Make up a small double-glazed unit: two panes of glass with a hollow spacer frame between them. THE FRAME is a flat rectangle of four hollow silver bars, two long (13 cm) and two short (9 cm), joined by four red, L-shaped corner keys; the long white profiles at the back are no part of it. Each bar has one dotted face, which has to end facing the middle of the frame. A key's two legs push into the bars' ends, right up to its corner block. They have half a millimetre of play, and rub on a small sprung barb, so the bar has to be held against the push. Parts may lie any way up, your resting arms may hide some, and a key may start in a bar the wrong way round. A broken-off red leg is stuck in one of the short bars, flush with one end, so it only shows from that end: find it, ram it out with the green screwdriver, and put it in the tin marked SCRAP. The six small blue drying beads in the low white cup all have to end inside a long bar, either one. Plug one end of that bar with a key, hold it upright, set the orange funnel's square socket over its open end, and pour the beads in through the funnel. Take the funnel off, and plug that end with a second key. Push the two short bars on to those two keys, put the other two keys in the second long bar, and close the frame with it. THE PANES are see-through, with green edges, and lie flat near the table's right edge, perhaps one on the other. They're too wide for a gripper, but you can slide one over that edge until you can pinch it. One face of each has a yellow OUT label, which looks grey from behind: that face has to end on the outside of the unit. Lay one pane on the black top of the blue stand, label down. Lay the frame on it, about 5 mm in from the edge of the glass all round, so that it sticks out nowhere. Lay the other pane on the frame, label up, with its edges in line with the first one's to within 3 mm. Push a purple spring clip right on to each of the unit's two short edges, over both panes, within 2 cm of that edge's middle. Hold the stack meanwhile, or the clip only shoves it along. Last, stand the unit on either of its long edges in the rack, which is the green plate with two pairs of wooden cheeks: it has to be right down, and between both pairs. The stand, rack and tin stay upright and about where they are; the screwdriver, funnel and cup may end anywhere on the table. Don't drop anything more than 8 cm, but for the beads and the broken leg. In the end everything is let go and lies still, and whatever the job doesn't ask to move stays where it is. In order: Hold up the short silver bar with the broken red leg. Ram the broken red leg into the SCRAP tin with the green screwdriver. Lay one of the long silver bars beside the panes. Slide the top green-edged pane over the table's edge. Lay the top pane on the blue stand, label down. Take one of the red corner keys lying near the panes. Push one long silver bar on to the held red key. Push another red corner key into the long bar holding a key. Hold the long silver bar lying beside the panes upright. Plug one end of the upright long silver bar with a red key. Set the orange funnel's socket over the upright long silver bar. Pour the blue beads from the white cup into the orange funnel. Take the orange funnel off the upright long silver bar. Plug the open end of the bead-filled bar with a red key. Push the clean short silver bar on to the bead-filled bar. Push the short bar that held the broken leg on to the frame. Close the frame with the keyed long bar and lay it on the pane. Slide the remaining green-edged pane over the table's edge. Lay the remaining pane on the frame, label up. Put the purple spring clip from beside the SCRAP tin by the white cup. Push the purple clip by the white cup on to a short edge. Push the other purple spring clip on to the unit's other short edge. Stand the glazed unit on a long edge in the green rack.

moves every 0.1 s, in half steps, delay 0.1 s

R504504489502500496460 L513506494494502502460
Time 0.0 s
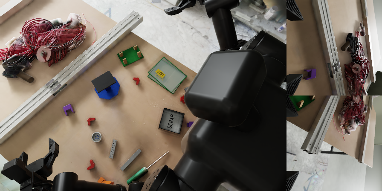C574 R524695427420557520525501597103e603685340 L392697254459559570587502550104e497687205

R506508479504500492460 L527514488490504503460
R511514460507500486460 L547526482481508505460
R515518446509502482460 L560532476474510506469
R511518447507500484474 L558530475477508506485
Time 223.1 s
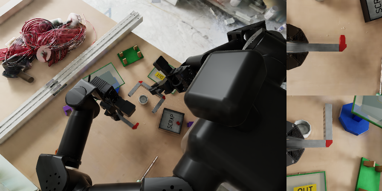C574 R510727322450586508556525579018e618669357 L473724286512596473443485419018e450643224

R486500499 L530476514494496508490
R489502499 L528486515495498504490
R488502502501498502490 L524492516e496470532
R490502501 L521496516498500501490e494464534
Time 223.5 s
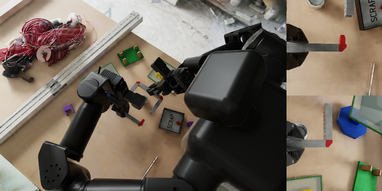C574 R507727321448585509555524580018e616671355 L480720289509595469447478418018e450640230

R491502502503500500490 L506492513
R491502502 L510494512498498504490
R493502501503500500490 L513496510
R494502502 L510500509e498472523
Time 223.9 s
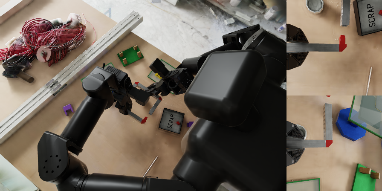C574 R505727321448585510554524581018e615672355 L481719291508594468449476417018e449636234

R496502501501500502490 L509502511e498468525
R494502502 L499500511
R497502503 L501500510
L502500506
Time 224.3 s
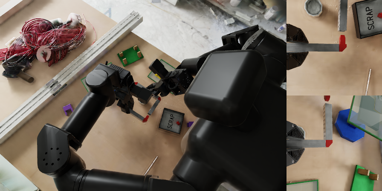C574 R504727320447584510553524581018e614673355 L483719293508594468449476418018e449632238

R498502504 Le501488507
Le499488506
hold
hold
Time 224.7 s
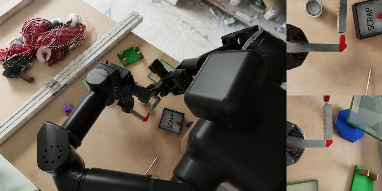C574 R504727320447584510553524581018e614673354 L484719293508594468449476418018e449631239

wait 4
L501502504502502499490
L502504509503504500490
L503504510
L506504510503502500490
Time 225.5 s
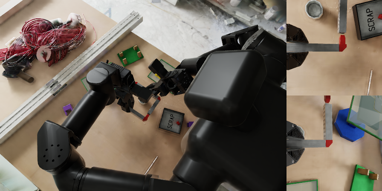C574 R504727321447584511554524581018e614673355 L484719295507595469448477418018e450630240

L506504510e502484514
L505504509502502499490e501482517
L502500509
L505502509
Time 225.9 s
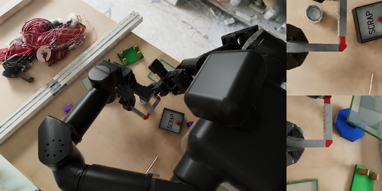C574 R504727321447584511554523581018e614673355 L485720297508595470447478418018e450629242

L505502506
hold
hold
hold
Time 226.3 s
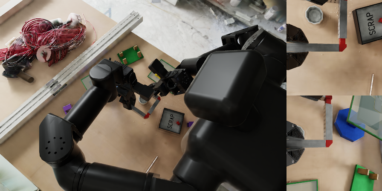C574 R504727321447584511554523581018e614673355 L486720298507595470446478418018e450629244

L503502503
L505502506
L507502512
L507502512
L507502512499500498490
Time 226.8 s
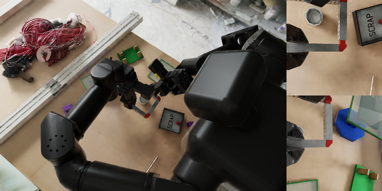C574 R504727321447584511554523581018e614673355 L486721299507595470446478418018e451629245

L509500514e507492520
R499498496 L511500517e507488520
R499498496 L507498515
L505498509
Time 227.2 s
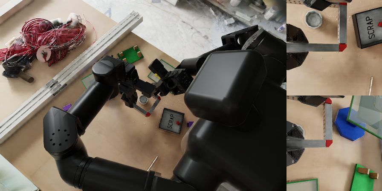C574 R504727321447584511554523581018e614673355 L488721300508595469447477419018e452628248

R500498497 L505498506
R500498497 L504498505
R500498497 L504498505
R499498496 L504498505
R499498496 L504498505
R500498497 L504498505
R500498497 L504498505
R499498496 L501498504
R497496497 L501498504
R497496497
R499496496
R499498496
R500498497
R500500500
R499500498500500500517
R499500498500500500517
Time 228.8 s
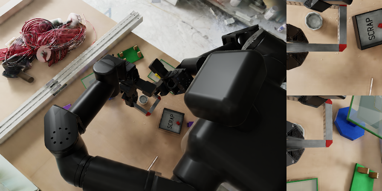C574 R504728322447584511554523581018e614673355 L488721301508595469446477419018e452628249

R500500497500500500515
R502500499500500500506 L497502497
L496502495
R503502503 L496502495
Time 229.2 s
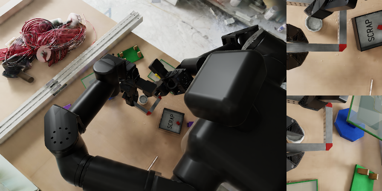C574 R504727321447584511554524581033e614673355 L489721302508595470446479418018e452628249

R503502503 L496502495
R503502503 L496502495
R507494502 L496502495
R514486501 L497502497
R527468504502498499500
R536456506503496497500
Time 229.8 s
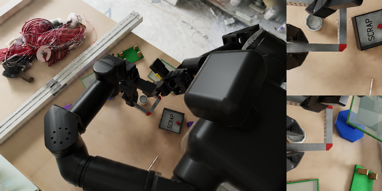C574 R505724320447584510553524581034e615671356 L488721302508595469446478419018e452628249

R542454522505488496500 Le501490507
R545460533506480495500 Le501488507
R541468552512476495526 L497486500
R539478553512472495526 L500474500
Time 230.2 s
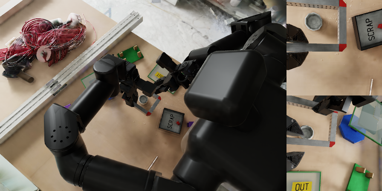C574 R514716322448585505544522587036e620661364 L488721301508595469446478419018e452626249

R532486551510472494521 L500450500
R527490545512472493508 L498430501
R517494536510482497500 L497440505
R517498536509480495500 L491446508501494502490
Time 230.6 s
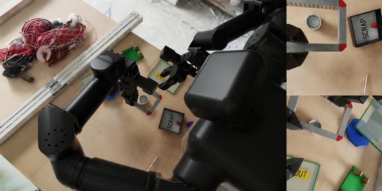C574 R520713328451587499526516595059e623645372 L489712301508595469446478419018e451622248

R521500532508472494500 L487442506503488500490
R519500539510470494500 L472456513506478501490
R519502539513472494500 L462478516508468501490
R514504533512470495500 L457494515508462501490
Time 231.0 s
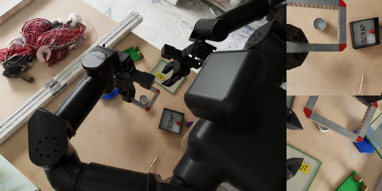C574 R525713332455589492506512599059e624638374 L485703303511595472456480413018e450617244

R512506529510470494500 L457496515509460498490e489490462
R509508526510470494500 L457498515509460498490
R504508517509470495500 L453498513508460501490
R503512513509470495500 L456498513507462499490
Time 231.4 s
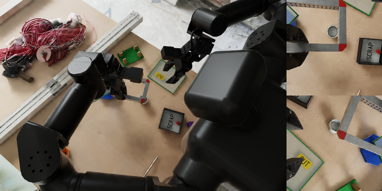C574 R528715335462592487483506598059e621638376 L477703306519597482482485403018e448616237

R502516512509470495500 L459496513509462498490
R501520504508470494500 L457498515510460499490
R500520500506470495500 L459498513509460498490
R496524495506468495500 L460498515509462498490e496520470
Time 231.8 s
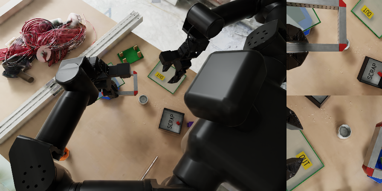C574 R529718336468594485464503593059e617642376 L469703309522597492506491401018e447617231

R498526491508468494500 L457498515509462498490e497522471
R496528485508468494500 L460502515509460498490
R494530484508468494500 L462502514509460498490
R492536478508468494500 L463502512507464499490
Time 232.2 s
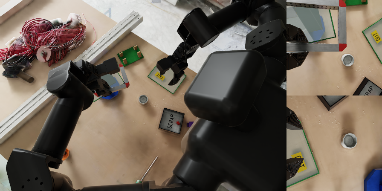C574 R529723334476595483443501582059e610646377 L461703312523597505533497406018e446620226

R489538478506468495500e445496512 L466504510506470498490
R493526485505480496500e461490512 L482504507504482499490
R493522495505488496500 L490510503503490500490
R488520495506488498500 L497514503
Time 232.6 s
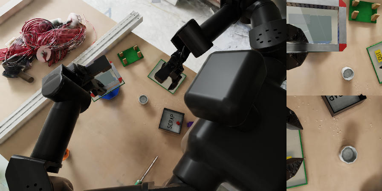C574 R528730329483597482428500569059e601646379 L454704314522597514552500415018e446621223

R489522493504488499500 L497516500502496499490
R492518494503490497500 L496514501
R495514497503494497500 L497512500499496498490
R493510501 L498506501
